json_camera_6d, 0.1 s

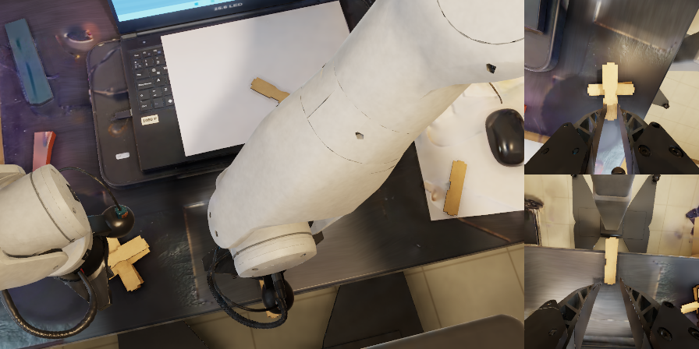R 2 124 771, 0 32 95, -97 25 -8, 35. L -223 124 767, 0 31 95, 52 81 -26, 20. Camera 817, 0 -32 -95
{"right": {"position": [0.002, 0.124, 0.771], "rotation": [0.262, 0.915, -0.307, -0.965, 0.250, -0.078], "gripper": 0.035}, "left": {"position": [-0.223, 0.124, 0.767], "rotation": [0.854, -0.494, 0.165, 0.521, 0.812, -0.262], "gripper": 0.020}}

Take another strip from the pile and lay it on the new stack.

{"right": {"position": [0.003, 0.124, 0.771], "rotation": [0.262, 0.915, -0.307, -0.965, 0.250, -0.078], "gripper": 0.036}, "left": {"position": [-0.222, 0.123, 0.763], "rotation": [0.853, -0.495, 0.167, 0.523, 0.811, -0.263], "gripper": 0.014}}
